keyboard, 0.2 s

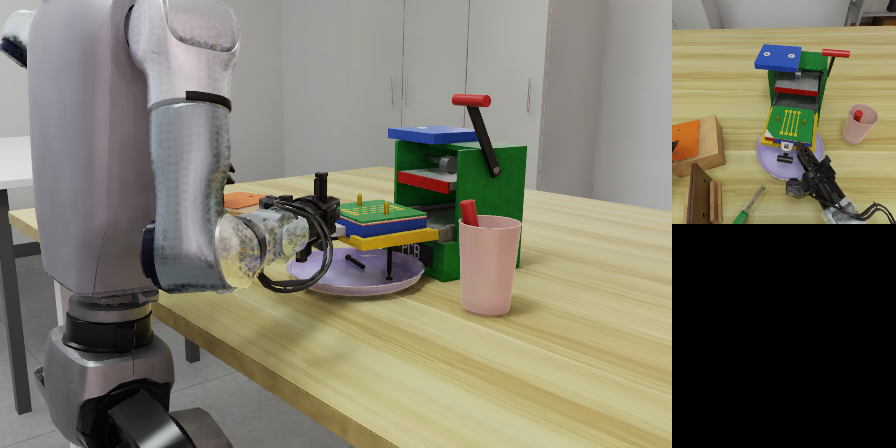R -2 175 861, 41 0 91, -1 100 1, 8. L -182 169 1112, 71 52 47, -9 -60 80, 23. Camera 291, 0 22 97, 100 0 0

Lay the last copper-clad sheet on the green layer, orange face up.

R> x1 L> a13 s2 i8
